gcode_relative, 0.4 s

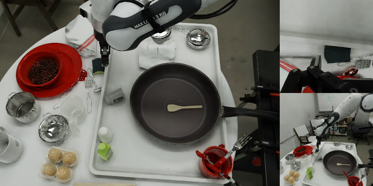R 754 -189 89, 15 1 -99, -18 98 -2, 89. Camera 557 303 785, 6 -45 -89, -99 -13 -1

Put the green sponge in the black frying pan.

G91 G1 X7.8 Y-3.2 Z-11.6 A0.0 B-0.6 C0.3 S88.6
